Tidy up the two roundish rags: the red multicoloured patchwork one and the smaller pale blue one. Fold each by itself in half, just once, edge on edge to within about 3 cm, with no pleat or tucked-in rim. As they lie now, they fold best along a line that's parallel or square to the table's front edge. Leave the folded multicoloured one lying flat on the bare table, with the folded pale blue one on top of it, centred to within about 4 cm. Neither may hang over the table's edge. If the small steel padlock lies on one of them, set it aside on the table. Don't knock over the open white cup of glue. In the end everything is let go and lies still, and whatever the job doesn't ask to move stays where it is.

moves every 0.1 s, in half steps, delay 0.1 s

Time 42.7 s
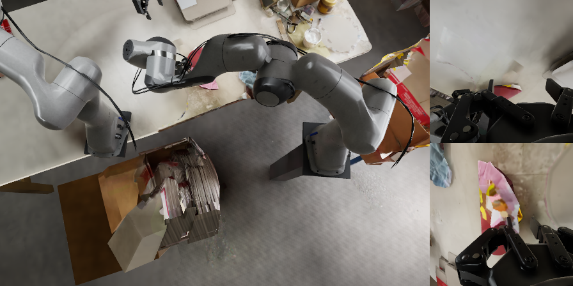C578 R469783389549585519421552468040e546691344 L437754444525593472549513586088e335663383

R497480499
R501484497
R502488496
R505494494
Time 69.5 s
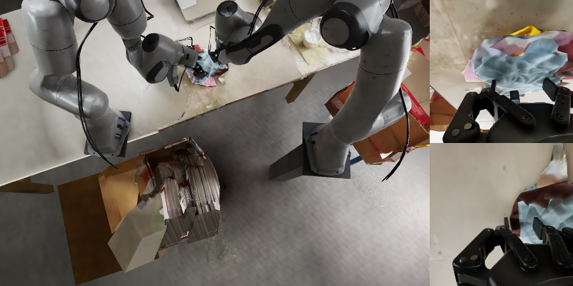C578 R510789409500600500408500461046e588648363 L488785400550584520462500592080e415642376

R501506497
R501506497
R501504497
R501504497499500498460
R501506497499500498460
R503506498499500498460
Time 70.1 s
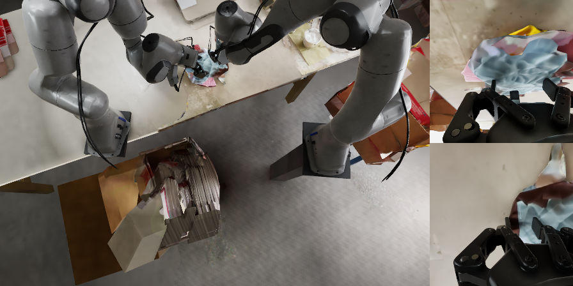C578 R510789409500600500408500461042e588648363 L488785400550584521462500592080e415642376

R507510493496500498467
R507514485496500498476
R506514481496500498485
R505514479496500498491
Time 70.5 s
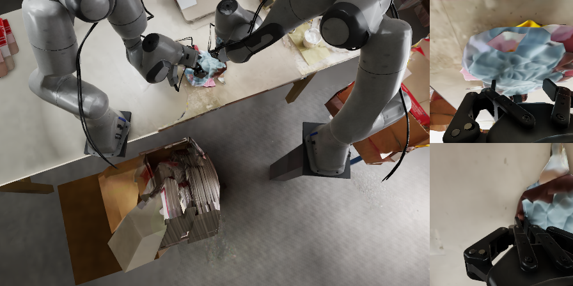C578 R510788411499600502407500462009e588648363 L488785400550584521462500592080e415642376

R505512479496500498491
R505512479496498498491
R505512479
R505510479
R504510481
R504510481
R504510481
R504510481
R504510481
R504510481
R505510482
R505510482
R505510482
R505510482
R505510482
R505510482
R505510482
R505510482
R505510482
R506476481494498502491
R507444483493498505491
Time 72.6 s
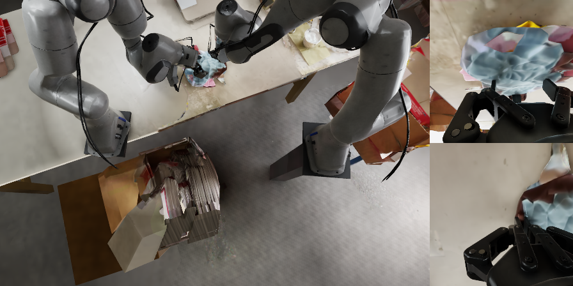C578 R510789411500600502407500462009e588648363 L488785400550584521462500592080e415642376

R505412482491498508491
R506382481491498511491
R496368476491498516491
R483366468489498520491
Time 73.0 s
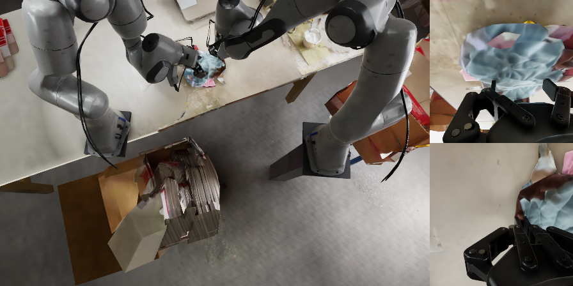C578 R507781411494600498407494463009e591646362 L488785400550584521462500592080e415642376

R466382455490496517491
R455398449492496513491
R459426451493496505491
R467444460
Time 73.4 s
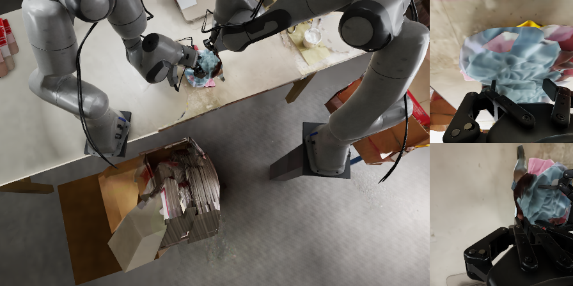C578 R499767407485599495408484463009e595640358 L488785400550584521462500592080e415642376

R475458471498498497491
R482464478
R485466481
R487470485
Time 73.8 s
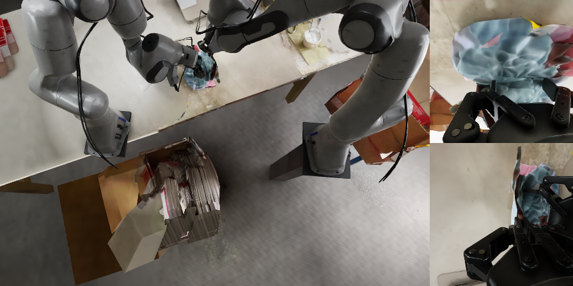C578 R494764403485599495409484462009e593640356 L488785400550584521462500592080e415642376

R488470486499500496492
R489472488
R490474490
R495476493
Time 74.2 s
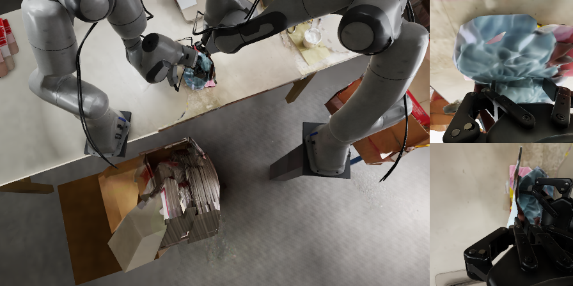C578 R492763401485599495409484462009e593640356 L488785400550584521462500592080e414642376

R501480497
R503482501
R504482499
R504482499
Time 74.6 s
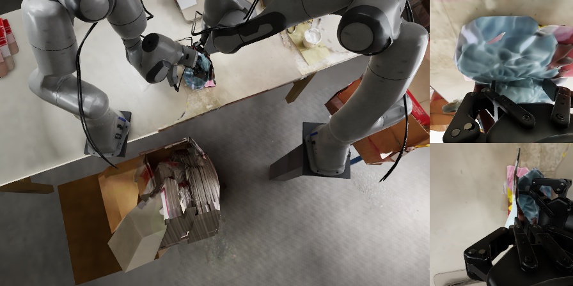C578 R491762401485599494409484463009e592640356 L488785400550584521462500592080e414642376

R504480499
R504482499
R503484498
R505488497
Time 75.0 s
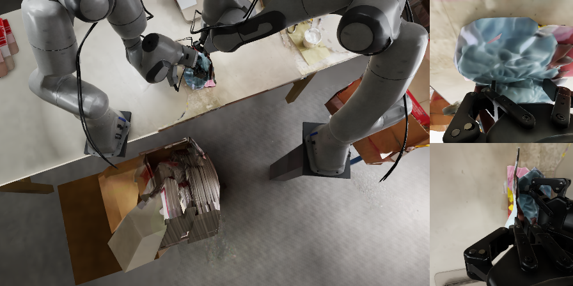C578 R491761401486599494408485463009e592640355 L488785400550584521462500592080e414642376

R505490497
R505494497
R503496498
R503498498
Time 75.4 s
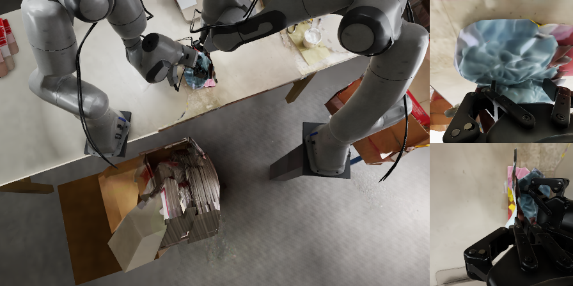C578 R491760401487599494409486462009e592639355 L488785400550584521462500592080e414642376

R502500496
R502500496
R502500496
hold
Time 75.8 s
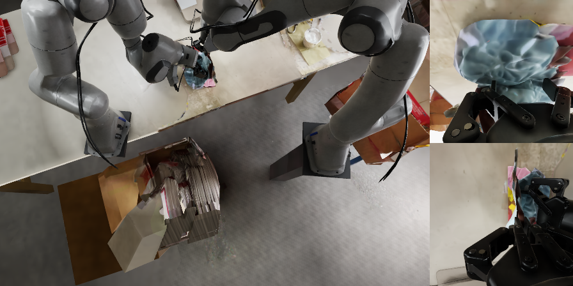C578 R491760401487599495409486462009e592639355 L488785400550584521462500592080e414642376

hold
hold
hold
hold
